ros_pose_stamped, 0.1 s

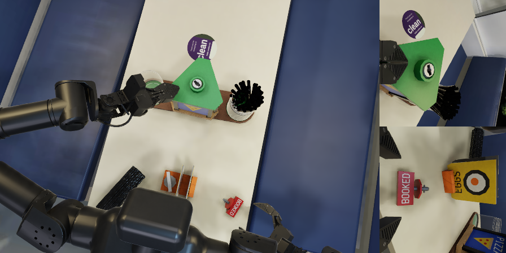R 100 -284 42, 33 79 -52, 93 -35 6, 94. L 449 53 232, 54 -61 -58, -74 -67 0, 0. Camera 166 -68 1259, 17 4 -98, 22 -98 -1
right_pose: {position: {x: 0.1000, y: -0.2844, z: 0.0424}, orientation: {x: -0.708, y: -0.508, z: -0.416, w: 0.258}}
right_gripper: {position: 0.0942}
left_pose: {position: {x: 0.4487, y: 0.0529, z: 0.2323}, orientation: {x: 0.811, y: -0.361, z: 0.420, w: 0.189}}
left_gripper: {position: 0.0000}

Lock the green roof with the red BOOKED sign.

right_pose: {position: {x: 0.1001, y: -0.2844, z: 0.0426}, orientation: {x: -0.708, y: -0.508, z: -0.417, w: 0.258}}
right_gripper: {position: 0.0941}
left_pose: {position: {x: 0.4492, y: 0.0524, z: 0.2317}, orientation: {x: 0.811, y: -0.361, z: 0.420, w: 0.189}}
